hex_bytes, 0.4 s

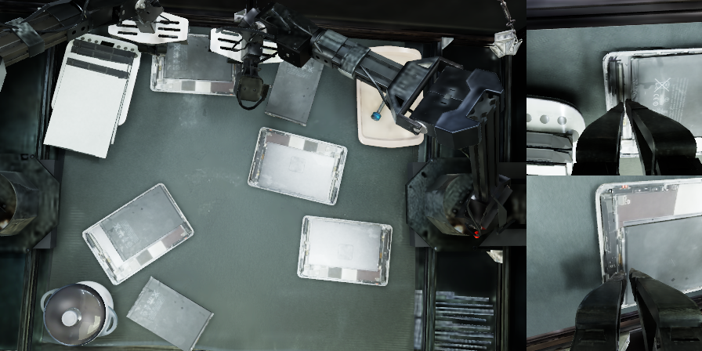R -19 814 313, -29 96 3, -96 -29 3, 2. L -184 822 327, 0 100 0, 100 0 -5, 0. Camera 840, 6 100 7, 100 -6 0

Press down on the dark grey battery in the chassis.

7F97F77FD800800800FA37E480085A81B7CD7FFC76
